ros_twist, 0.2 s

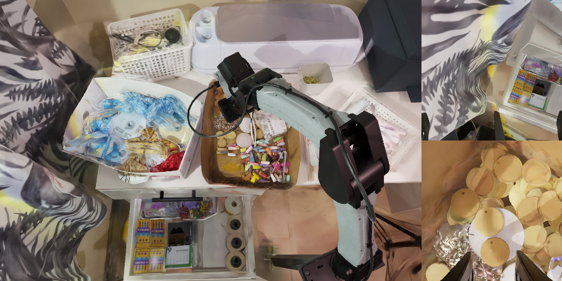R 497 -215 57, 32 3 -95, 14 -99 1, 33. L 275 361 316, 48 1 -88, 3 -100 0, 98. Camera 147 -10 776, 36 -14 -92, -36 -93 0

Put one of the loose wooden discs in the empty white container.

right_twist: {linear: {x: -0.001, y: -0.002, z: -0.007}, angular: {x: -0.02, y: -0.01, z: 0.05}}
right_gripper: {position: 0.034}
left_twist: {linear: {x: 0.000, y: 0.000, z: 0.000}, angular: {x: 0.00, y: 0.00, z: 0.00}}
left_gripper: {position: 0.098}
